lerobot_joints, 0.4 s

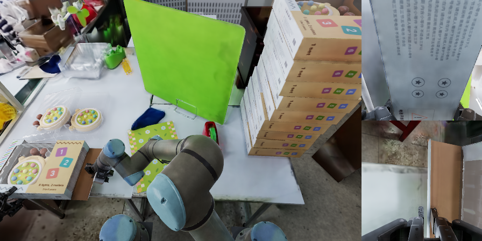R joints 143 -52 98 -163 -70 58, 266 472 56, -2 55 -83, -1 83 55, 14. L joints 174 -38 77 -41 -157 269, 164 770 91, 88 -48 0, 0 0 100, 77. Camera -131 14 997, 62 5 -78, 5 -100 -2
{"right_j1.pos": 142.9, "right_j2.pos": -52.2, "right_j3.pos": 97.6, "right_j4.pos": -162.6, "right_j5.pos": -70.0, "right_j6.pos": 57.6, "right_grip.pos": 16, "left_j1.pos": 174.4, "left_j2.pos": -38.2, "left_j3.pos": 77.2, "left_j4.pos": -40.6, "left_j5.pos": -156.6, "left_j6.pos": 269.4, "left_grip.pos": 88}

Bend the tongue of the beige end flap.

{"right_j1.pos": 146.7, "right_j2.pos": -50.9, "right_j3.pos": 84.9, "right_j4.pos": -138.4, "right_j5.pos": -80.3, "right_j6.pos": 57.7, "right_grip.pos": 15, "left_j1.pos": 174.4, "left_j2.pos": -38.2, "left_j3.pos": 77.2, "left_j4.pos": -40.6, "left_j5.pos": -156.6, "left_j6.pos": 269.4, "left_grip.pos": 42}
